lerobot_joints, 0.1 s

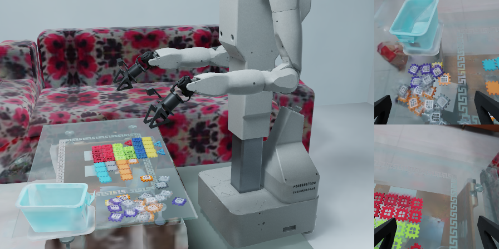R joints 6 -9 -1 98 1 -39 -1, 598 -307 325, 80 -12 -59, -1 -98 18, 89. L joints -6 10 -1 -98 1 41 1, 593 280 316, 78 6 -62, -4 -99 -14, 89. Torso joints -275. Base. Camera 997 1803 882, -33 -88 -34, -94 35 0
{"right_j1.pos": 5.9, "right_j2.pos": -9.3, "right_j3.pos": -0.8, "right_j4.pos": 97.7, "right_j5.pos": 0.7, "right_j6.pos": -39.2, "right_j7.pos": -1.0, "right_grip.pos": 99, "left_j1.pos": -6.2, "left_j2.pos": 9.5, "left_j3.pos": -1.1, "left_j4.pos": -98.0, "left_j5.pos": 0.5, "left_j6.pos": 40.7, "left_j7.pos": 0.6, "left_grip.pos": 99, "t1.pos": -275.0, "forward.pos": 0.0, "left.pos": 0.0, "turn_left.pos": 0.0}

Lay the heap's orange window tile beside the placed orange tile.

{"right_j1.pos": 5.9, "right_j2.pos": -9.3, "right_j3.pos": -0.8, "right_j4.pos": 97.7, "right_j5.pos": 0.7, "right_j6.pos": -39.2, "right_j7.pos": -1.0, "right_grip.pos": 99, "left_j1.pos": -6.2, "left_j2.pos": 9.5, "left_j3.pos": -1.1, "left_j4.pos": -98.0, "left_j5.pos": 0.5, "left_j6.pos": 40.7, "left_j7.pos": 0.6, "left_grip.pos": 99, "t1.pos": -275.0, "forward.pos": 9.7, "left.pos": -3.3, "turn_left.pos": 0.0}
